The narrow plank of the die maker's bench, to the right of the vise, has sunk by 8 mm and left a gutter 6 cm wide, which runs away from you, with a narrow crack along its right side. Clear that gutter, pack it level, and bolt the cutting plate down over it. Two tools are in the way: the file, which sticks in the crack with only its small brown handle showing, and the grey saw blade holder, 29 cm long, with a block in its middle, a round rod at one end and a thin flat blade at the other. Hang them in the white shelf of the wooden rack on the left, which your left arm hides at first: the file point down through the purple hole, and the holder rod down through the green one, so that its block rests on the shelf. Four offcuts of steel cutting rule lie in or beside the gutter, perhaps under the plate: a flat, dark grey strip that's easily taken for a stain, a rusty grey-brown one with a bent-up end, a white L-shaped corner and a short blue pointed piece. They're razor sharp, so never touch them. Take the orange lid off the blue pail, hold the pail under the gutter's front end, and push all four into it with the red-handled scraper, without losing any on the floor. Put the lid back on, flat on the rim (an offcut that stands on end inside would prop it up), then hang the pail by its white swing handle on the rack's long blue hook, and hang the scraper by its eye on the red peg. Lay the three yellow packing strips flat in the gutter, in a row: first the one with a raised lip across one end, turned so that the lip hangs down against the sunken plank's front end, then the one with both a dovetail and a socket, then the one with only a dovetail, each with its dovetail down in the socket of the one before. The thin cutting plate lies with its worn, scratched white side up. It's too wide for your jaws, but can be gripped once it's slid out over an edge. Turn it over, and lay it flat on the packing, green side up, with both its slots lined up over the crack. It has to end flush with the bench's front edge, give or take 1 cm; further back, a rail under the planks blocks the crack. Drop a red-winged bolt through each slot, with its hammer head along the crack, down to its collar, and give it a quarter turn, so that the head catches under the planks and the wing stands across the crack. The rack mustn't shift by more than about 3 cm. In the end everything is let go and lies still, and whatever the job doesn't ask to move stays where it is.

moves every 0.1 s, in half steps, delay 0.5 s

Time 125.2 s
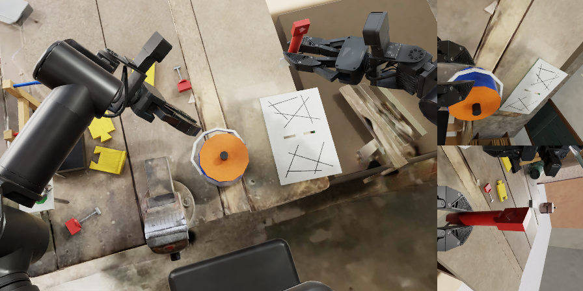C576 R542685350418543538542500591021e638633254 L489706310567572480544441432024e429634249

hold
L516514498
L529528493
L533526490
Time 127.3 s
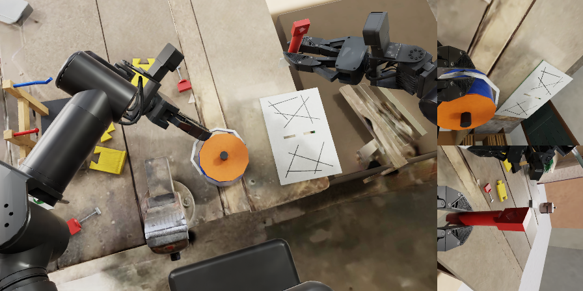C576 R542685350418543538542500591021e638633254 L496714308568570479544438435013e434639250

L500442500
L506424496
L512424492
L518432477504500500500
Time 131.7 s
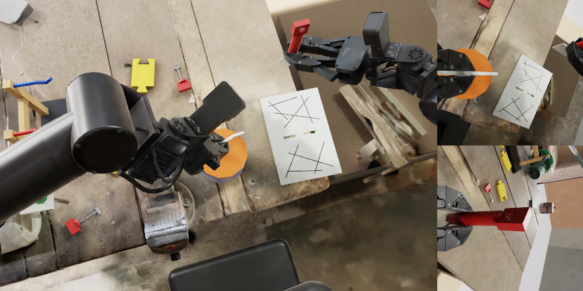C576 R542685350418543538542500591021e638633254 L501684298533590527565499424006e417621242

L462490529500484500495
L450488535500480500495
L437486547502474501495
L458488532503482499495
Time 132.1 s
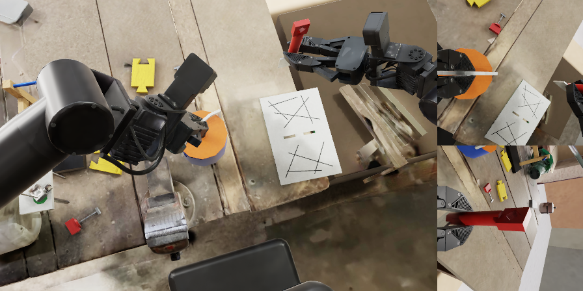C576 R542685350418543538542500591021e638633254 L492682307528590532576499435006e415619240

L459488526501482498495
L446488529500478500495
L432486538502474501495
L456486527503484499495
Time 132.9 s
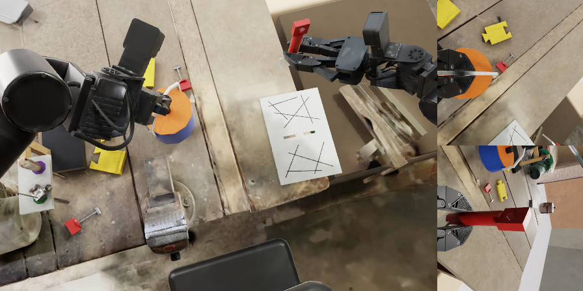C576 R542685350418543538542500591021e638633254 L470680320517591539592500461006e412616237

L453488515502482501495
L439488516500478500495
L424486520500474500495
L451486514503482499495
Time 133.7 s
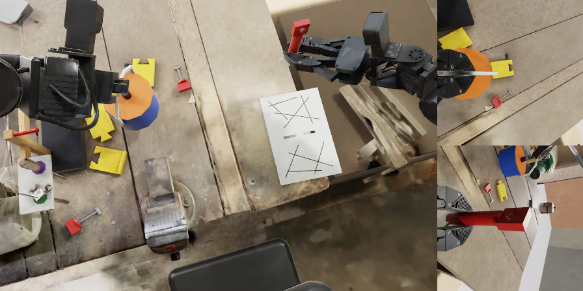C576 R542685350418543538542500591021e638633254 L448677327505591541599500488006e409615234

L451488503500486500495
L438488502500482500495
L429488503502480501495e490508487
L455490503503488499495e492508492
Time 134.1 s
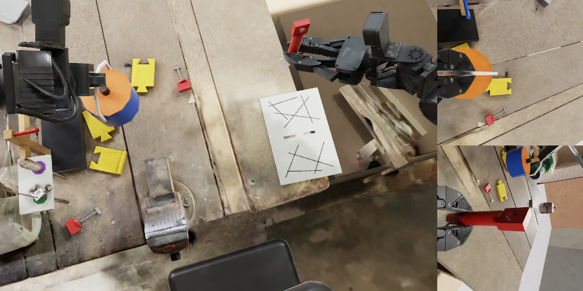C576 R542685350418543538542500591021e638633254 L436676328499591542600500501006e407614232

L470494500501494498495
L468496498
L463492500
L478490501
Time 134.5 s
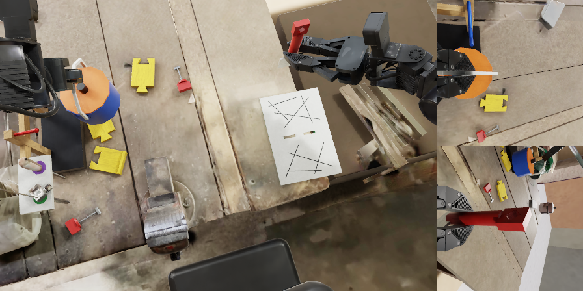C576 R542685350418543538542500591021e638633254 L424675328493591541599501513006e406614230

L484490502
L484492502
L480490500
L484490502
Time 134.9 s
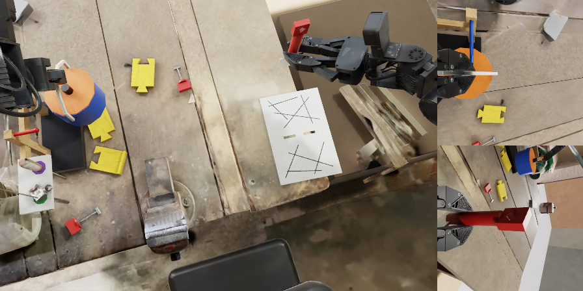C576 R542685350418543538542500591021e638633254 L418675327493591540599501515006e405615228

L486490503
L484490502
L484490502
L490490502
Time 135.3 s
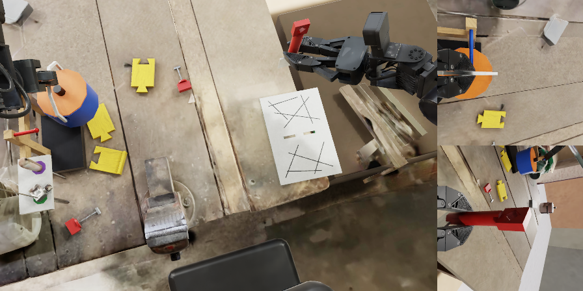C576 R542685350418543538542500591021e638633254 L415675327493591540599501515006e404615228

L498490504
L500490504
L502492505
L502492505
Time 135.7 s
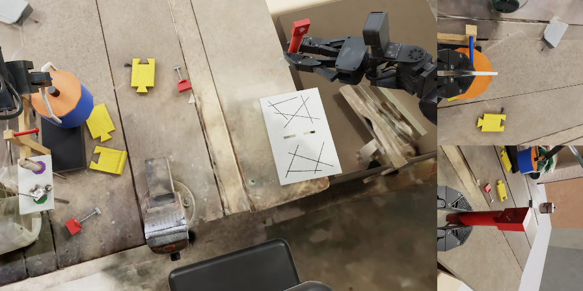C576 R542685350418543538542500591021e638633254 L412675326493591540599501515006e404614227

L500490504
L500490504
L502492505
L502492505
L500492504
L500492504
L502492505
L502492505
L502492505
L500492504
L500492504
L501494503
L501494503
L501494503
L501494503
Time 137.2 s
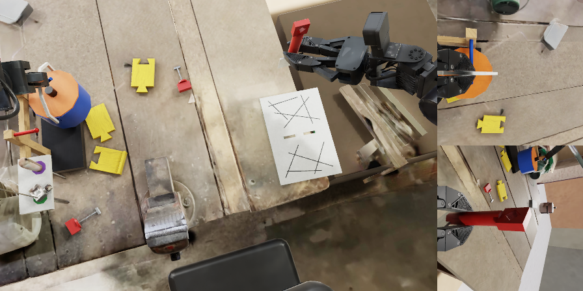C576 R542685350418543538542500591021e638633254 L411675326493591540599501516006e404614227

L501494503
L501496503
L501496503
L501496503
L501496503
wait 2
L500506500500498500495
L500512500
L502512496
L500514496
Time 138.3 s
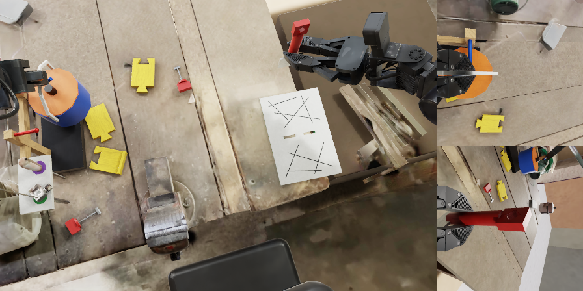C576 R542685350418543538542500591021e638633254 L411674327493591541599500516006e404614227

L497516497
L497514497
L499508497500500500514
L500504500500500500509
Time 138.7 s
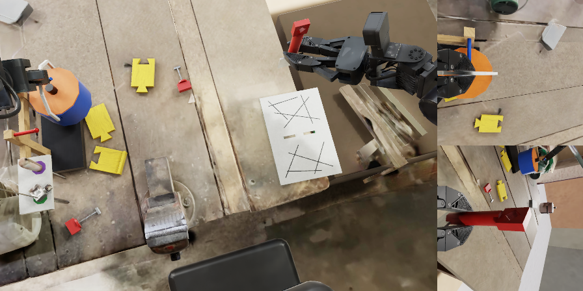C576 R542685350418543538542500591021e638633254 L411675327493591541599500517006e404615227

L498502499500500500507
L500506496
L500506496
L500508496
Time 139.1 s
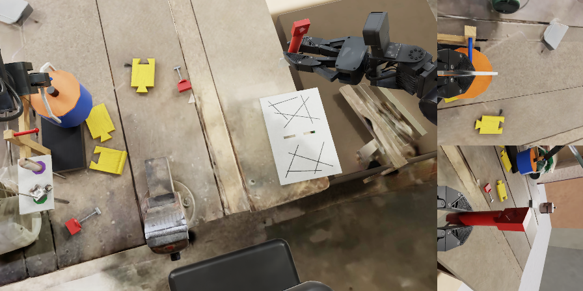C576 R542685350418543538542500591021e638633254 L411677327493591541599500517007e404615226

L500508496
L500508496
L500508496
L498508495
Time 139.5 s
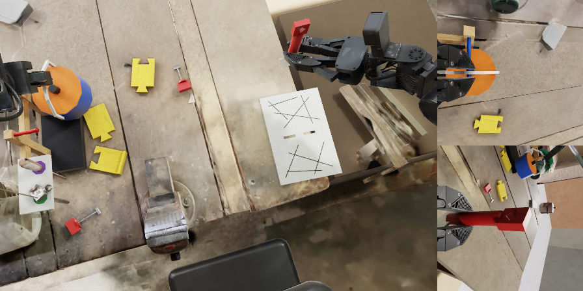C576 R542685350418543538542500591021e638633254 L411676327493590542599500517014e403615226

L499506497
L499506497
L499504497
L499504497
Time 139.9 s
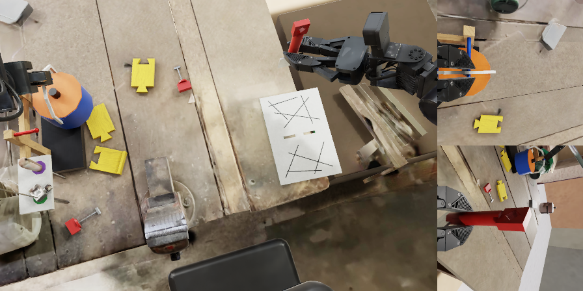C576 R542685350418543538542500591021e638633254 L411676327493590542599500517014e403615226

L501504498
L501504498
L499504497
L499504497
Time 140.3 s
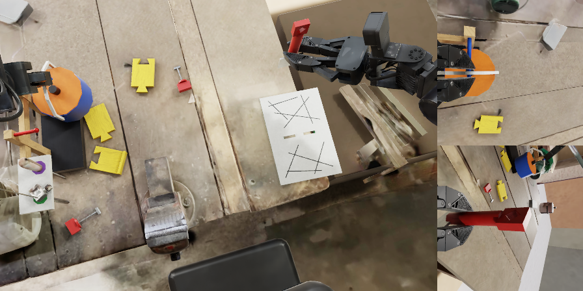C576 R542685350418543538542500591021e638633254 L411676327493590542599500517014e403616226

L501504498
L501504498
L499504497
L499504497
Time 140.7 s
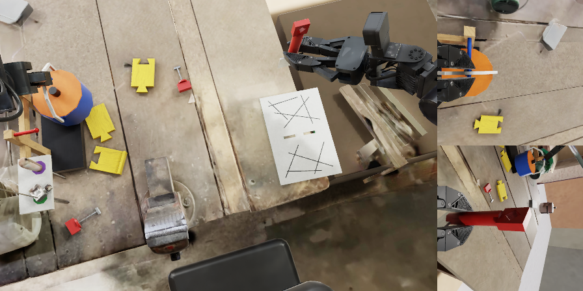C576 R542685350418543538542500591021e638633254 L411676327493590542599500517014e403616226

L501504498
L501504498
L499504497
L499504497
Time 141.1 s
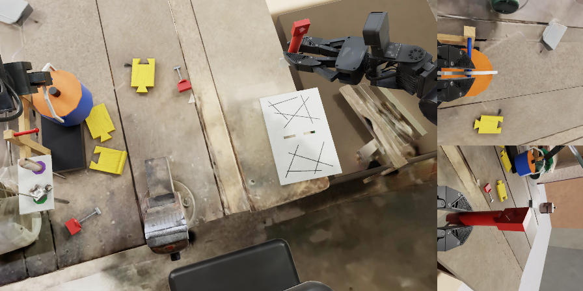C576 R542685350418543538542500591021e638633254 L411676327493590542599500517014e403616226

L501504498
L501504498
L499504497
L499504497
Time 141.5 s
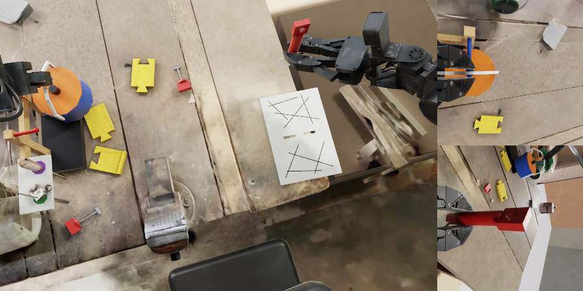C576 R542685350418543538542500591021e638633254 L411676327493590542599500517014e403616226

L501504498
L501504498
L499504497
L499504497
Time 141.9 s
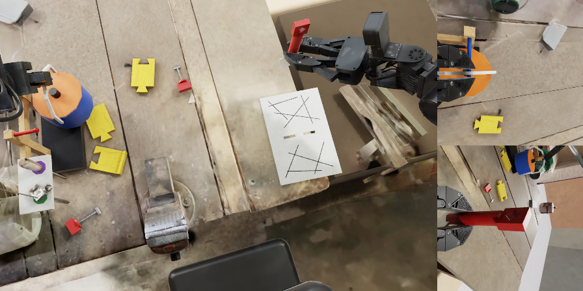C576 R542685350418543538542500591021e638633254 L411676327493590542599500517014e403616226

L501504498
L501504498
L499504497
L499504497
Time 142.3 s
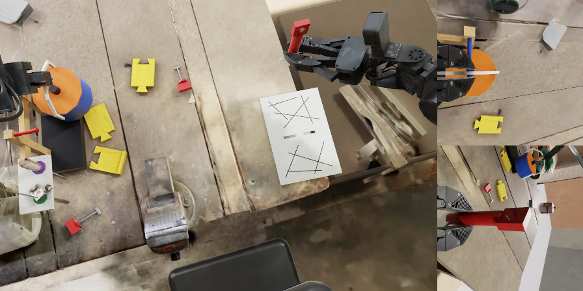C576 R542685350418543538542500591021e638633254 L411676327493590542599500517014e403615226

L501504498
L501504498
L499504497
L499504497
L501504498
L501504498
L499504497
L499504497
L501504498
L501504498
L499504497
L499504497
L501504498
L501504498
L499504497
L499504497
L501504498
L501504498
L499504497
L499504497
L501504498
L501504498
L499504497
L499504497
L501504498
L501504498
L499504497
L501504498
L501504498
L499504497
L499504497
L501504498
L501504498
L499504497
L501504498
L501504498
L499504497
L499504497
L501504498
L501504498
L499504497
L499504497
L501504498
L501504498
L499504497
L501504498
L501504498
L499504497
L499504497
L501504498
L501504498
L499504497
L501504498
L501504498
L499504497
L501504498
L501504498
L499504497
L501504498
L501504498
L499504497
L499504497
L501504498
L501504498
L499504497
L501504498
L501504498
L499504497
L499504497
L501504498
L501504498
L499504497
L501504498
L501504498
L499504497
L501504498
L501504498
L499504497
L501504498
L501504498
L499504497
L499504497
L501504498
L501504498
L499504497
L501504498
L501504498
L499504497
L501504498
L501504498
L499504497
L501504498
L501504498
L499504497
L501504498
L501504498
L499504497
L501504498
L501504498
L499504497
L501504498
L501504498
L499504497
L501504498
R477508484500492494490 L502482496
R453516467499484487490 L502460496
R440514462497482486490 L502450501
R441512464497482486490 L508464501501498498532
R440512462497480486490 L513480499501496498532
R441512464499482487490 L512490497500496500524
R441512464499482487490 L532496492501494498509
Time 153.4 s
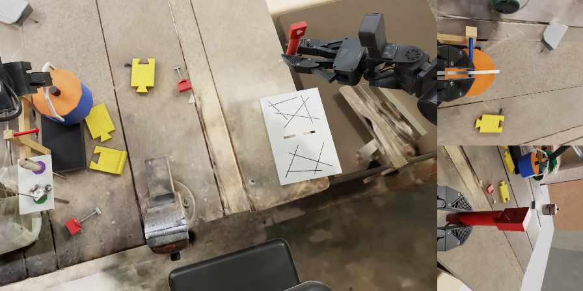C576 R538688347419547534538499593021e636634256 L411673326493591541599500517014e403614226

R440514462498482484490 L550500491502490494500
R441512464497482486490 L553506488500490494500
R443510465498482488490 L556510485500488494500
R447514467499484487490 L565508484501486492500
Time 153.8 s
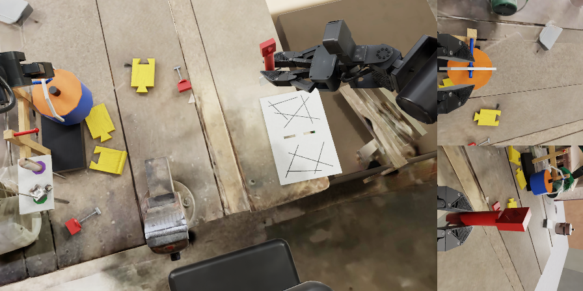C576 R528691340420556524527497596021e633635260 L414667327493591542598498519040e404612226

R446514464497482486490 L572510483501488492500
R461506475499488491490e469514522 L548506490500494496500
R464506478499490491490e467514521 L548506490500494496500
R457514469497486488490 L560502491503486493500
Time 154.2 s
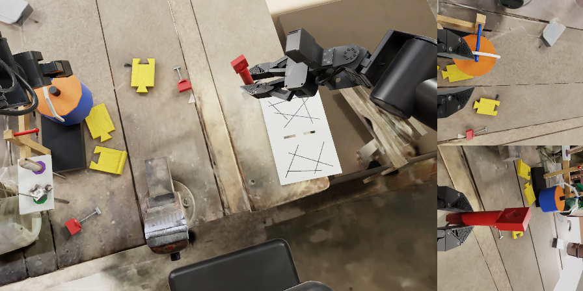C576 R517694333425565513514497599020e626637267 L423666326494590544596494527045e402614224

R442514462497482486490 L578506485503488493500
R463508480499488491490 L553508488500494496500
R485500494 L554506490500494494500
L562502492503486493500
